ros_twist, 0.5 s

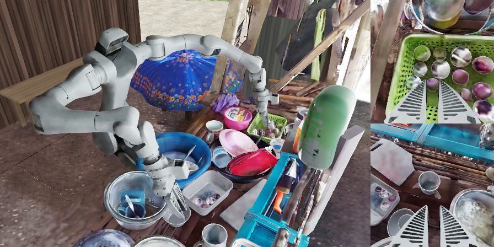R 413 -348 203, 41 8 -91, 31 -95 6, 27. L 421 605 26, 25 12 -96, 19 -98 -8, 27. Base. Camera 803 -963 1080, -43 70 -56, 85 52 0

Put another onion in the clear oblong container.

right_twist: {linear: {x: 0.000, y: 0.000, z: 0.000}, angular: {x: 0.00, y: 0.00, z: 0.00}}
right_gripper: {position: 0.028}
left_twist: {linear: {x: -0.012, y: -0.005, z: 0.042}, angular: {x: 0.01, y: 0.02, z: 0.00}}
left_gripper: {position: 0.024}
cmd_vel: {linear: {x: 0.000, y: 0.000}, angular: {z: 0.000}}
